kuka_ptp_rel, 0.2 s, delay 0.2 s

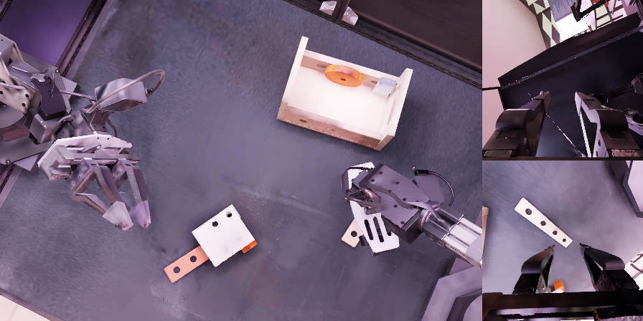R joints -18 3 34 4 64 121, 72 -209 64, -13 -18 -98, -77 -60 21, 46. L joints -3 -33 44 47 -29 -113, -97 96 431, -38 -91 18, 32 -31 -90, 33. Camera -109 -52 1212, 16 8 -98, 43 -91 0

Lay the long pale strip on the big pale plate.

R: PTP_REL {A1 3.12, A2 -1.04, A3 2.64, A4 -8.39, A5 -3.97, A6 -2.28}
R: GRIP(46.0)
L: GRIP(34.0)
